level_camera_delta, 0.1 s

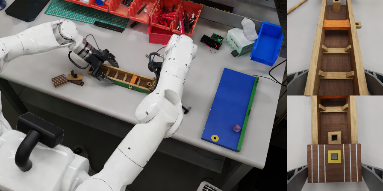R 71 1134 716, -24 97 8, 35 0 94, 68. L -134 1158 792, 66 71 -25, -34 0 -94, 66. Camera 1181, 0 86 51, 100 0 0

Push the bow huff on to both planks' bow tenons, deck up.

R497507503500500500459 L500500500500500500459
